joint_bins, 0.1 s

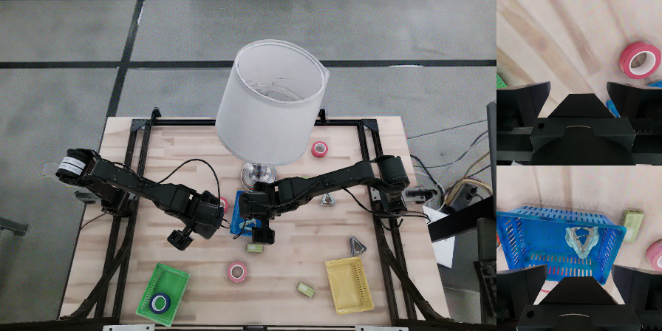R joints 8 115 87 -42 3 8, -51 -1 96, 1 37 -93, -100 2 0, 73. L joints -14 93 60 -51 1 21, -78 177 81, -5 -10 -99, 82 -57 2, 78. Camera -311 9 1052, 42 1 -91, 1 -100 -1

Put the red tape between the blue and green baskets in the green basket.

128 128 128 128 128 128 236 132 129 128 129 128 127 254
